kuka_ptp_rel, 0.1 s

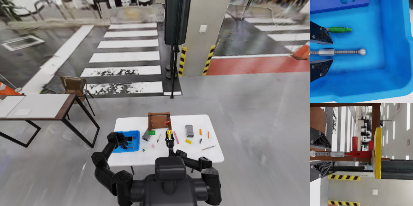R joints -32 -24 81 -71 -35 -32 -59, 553 -78 167, 100 1 2, 1 -100 3, 24. L joints -49 52 -70 -63 -6 1 -64, 459 389 26, -2 -14 -99, -100 7 1, 30. Camera -84 47 1376, 65 1 -76, -2 -100 -3

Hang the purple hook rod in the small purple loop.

R: GRIP(24.5)
L: PTP_REL {A1 0.04, A2 -0.30, A3 -0.06, A4 0.55, A5 -0.07, A6 -0.25, A7 0.16}
L: GRIP(26.8)
